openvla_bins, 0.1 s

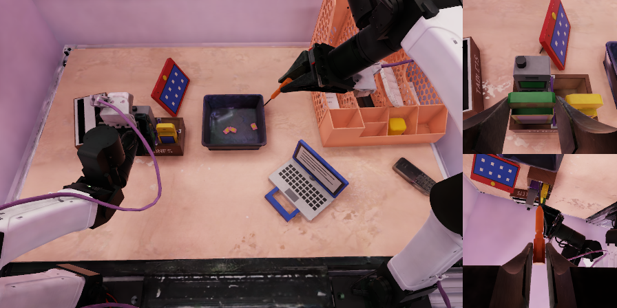R 113 -137 564, -53 26 81, 9 96 -25, 13. L -228 -66 699, -1 -73 68, 100 -2 0, 52. Camera 701, 0 -48 -88

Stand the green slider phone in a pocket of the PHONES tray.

128 128 128 128 128 128 0 128 129 130 128 128 128 31
